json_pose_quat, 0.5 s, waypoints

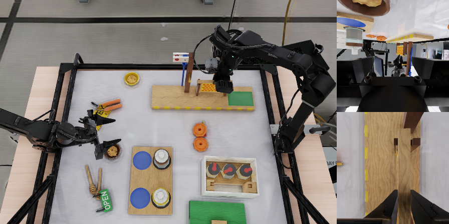R 232 -186 131, 0 26 -97, 100 -1 -1, 12. L 30 199 103, 31 -90 -31, 94 34 -6, 80. Camera -314 8 1000, 43 -1 -90, 0 -100 1
{"right": {"position": [0.232, -0.186, 0.131], "rotation": [0.093, -0.705, -0.698, -0.089], "gripper": 0.012}, "left": {"position": [0.030, 0.199, 0.103], "rotation": [0.468, 0.450, 0.671, -0.359], "gripper": 0.080}}

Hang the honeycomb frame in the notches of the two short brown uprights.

{"right": {"position": [0.236, -0.186, 0.126], "rotation": [0.092, -0.704, -0.699, -0.091], "gripper": 0.010}}
